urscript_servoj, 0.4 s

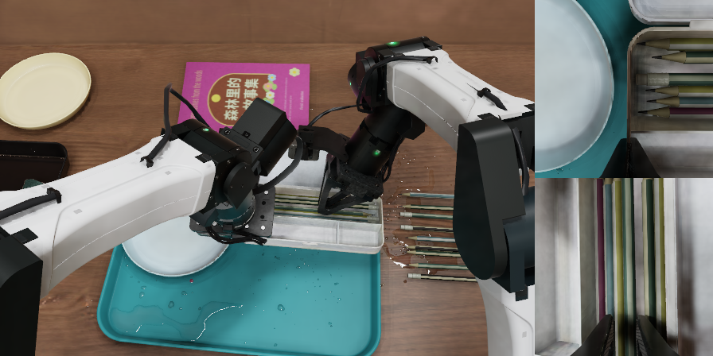R joints 15 131 103 -76 -31 -70, 350 -61 81, -33 45 -83, 92 -5 -39, 16. L joints -35 103 70 -47 -9 -31, 313 62 91, 23 1 -97, -6 -100 -3, 2. Camera 1 -14 729, 52 5 -85, 4 -100 -4
servoj([0.2660, 2.2789, 1.7942, -1.3224, -0.5482, -1.2206]) # right
rq_move(212) # right
servoj([-0.6140, 1.7956, 1.2263, -0.8142, -0.1491, -0.5344]) # left
rq_move(249) # left

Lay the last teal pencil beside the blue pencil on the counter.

servoj([0.2663, 2.2794, 1.7948, -1.3261, -0.5454, -1.2222]) # right
rq_move(237) # right
servoj([-0.6176, 1.7944, 1.2249, -0.8124, -0.1473, -0.5389]) # left
rq_move(255) # left
